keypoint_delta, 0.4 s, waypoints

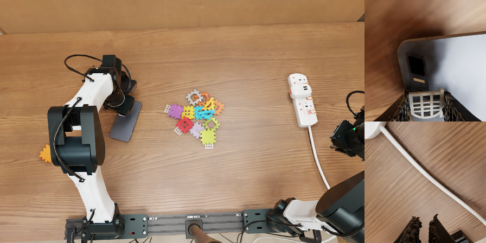R 451 764 186, -1 100 -2, 77 0 -64, 5. L -227 884 354, -1 100 0, 93 1 -37, 28. Camera 908, -1 94 33, 100 1 0

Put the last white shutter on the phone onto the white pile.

R500500500503500497497500503 L475451475499501515510500514
